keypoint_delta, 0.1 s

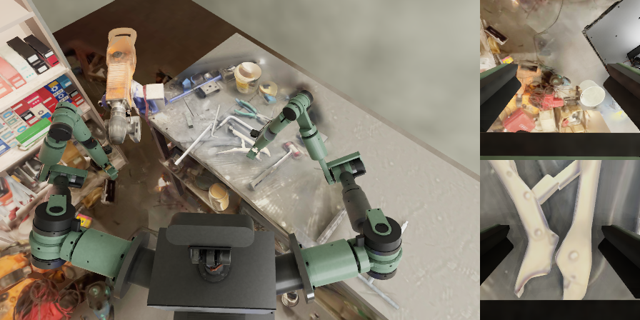R 82 1061 653, -30 94 16, 48 0 88, 75. L -482 1022 518, 2 100 -9, 75 -7 -66, 75. Camera 1072, 2 87 49, 100 -2 0

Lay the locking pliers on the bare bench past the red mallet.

R500500500
